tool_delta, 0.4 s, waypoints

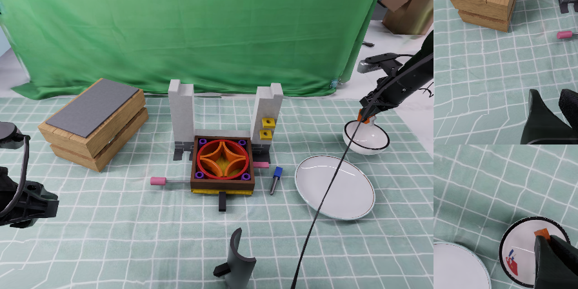R 393 409 510, -12 95 30, 93 -1 37, 7. L -247 333 197, 6 85 52, 99 1 -12, 27. Camera 517, 2 73 69, 100 -3 0

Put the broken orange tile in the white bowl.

R469504538500493502493 L500500500500499500499
